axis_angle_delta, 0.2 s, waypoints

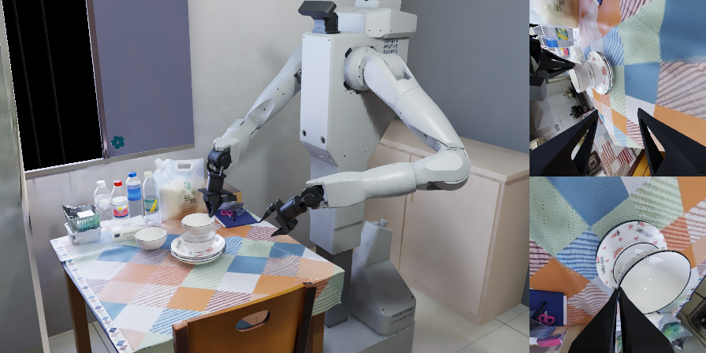R 578 -16 148, 19 2 -98, 96 18 19, 3. L 468 192 152, 46 -58 -67, -42 52 -74, 59. Base. Camera 1305 1521 911, -50 -80 -34, -85 53 0

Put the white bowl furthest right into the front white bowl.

right position: 0.2 0.0 0.0; rotation: 0.13 -0.90 0.42 0.7; gripper: 0.0
left position: 0.0 0.0 0.0; gripper: 6.0
